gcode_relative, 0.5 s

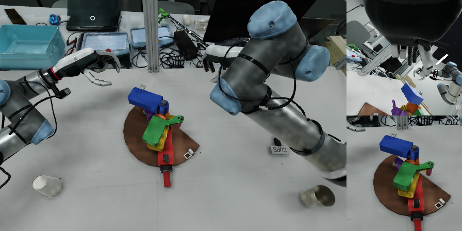R 681 -228 301, -14 39 -91, 97 24 -5, 44, tips -29 106 193, -30 165 194, -52 159 185, -19 106 114, -62 116 85. L 689 142 297, -56 -83 8, -79 50 -34, 58, tips -66 -93 182, -64 -170 185, -84 -159 173, -37 -102 119, -79 -117 77. Camera 186 -29 844, 50 -7 -86, -6 -100 5

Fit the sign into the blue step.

T1 G91 G1 X-3.9 Y-99.2 Z-110.5 A-9.5 B-5.6 C21.4 S40.3
T2 G91 G1 X0.0 Y0.0 Z0.0 A0.0 B0.0 C0.0 S60.4
